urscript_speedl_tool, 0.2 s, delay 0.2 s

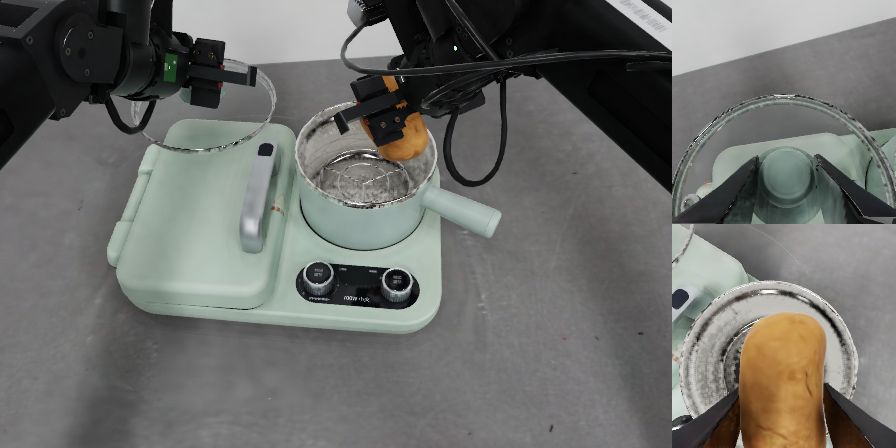R 59 396 422, -25 84 47, 88 0 47, 44. L -143 389 479, 18 67 72, 97 0 -24, 30. Camera 607, 0 81 59, 100 0 0

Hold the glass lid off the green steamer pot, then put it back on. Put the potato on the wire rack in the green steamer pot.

speedl(in_tool([0.019, -0.007, 0.015, 0.05, -0.01, -0.05]), a=5) # right
rq_move(255) # right
speedl(in_tool([-0.001, 0.001, -0.002, 0.00, 0.00, 0.01]), a=5) # left
rq_move(255) # left
